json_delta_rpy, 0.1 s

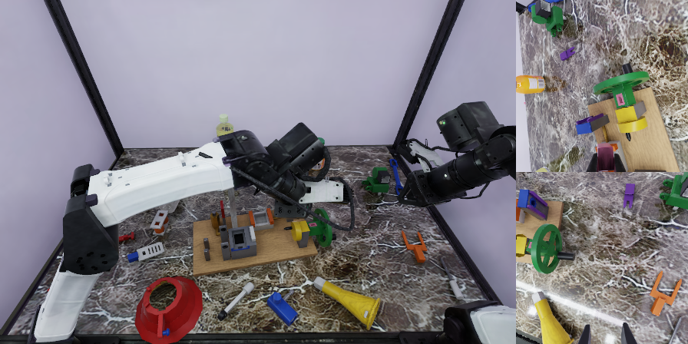R 233 -329 226, 42 23 -88, 28 -95 -12, 22. L 237 -106 211, 40 -46 -79, -86 10 -50, 12. Camera -171 -6 653, 76 1 -65, 0 -100 -1

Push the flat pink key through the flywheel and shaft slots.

{"right": {"position": {"x": -0.2, "y": 0.6, "z": 0.4}}, "left": {"position": {"x": 5.7, "y": 0.0, "z": -1.5}, "rotation": {"roll": -1.5, "pitch": 3.4, "yaw": 1.4}, "grip": 0.00}}
